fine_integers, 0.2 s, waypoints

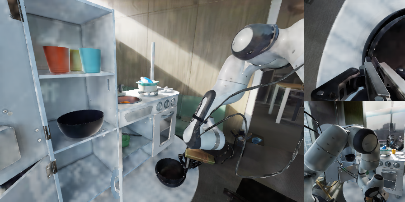R 448 -158 72, 12 14 -98, 75 63 18, 5. Camera 131 413 643, 71 -65 -27, -67 -75 4
44799,-15783,7235,12941,27901,2763,531

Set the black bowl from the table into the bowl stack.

44957,-16076,7097,12769,27807,2620,230
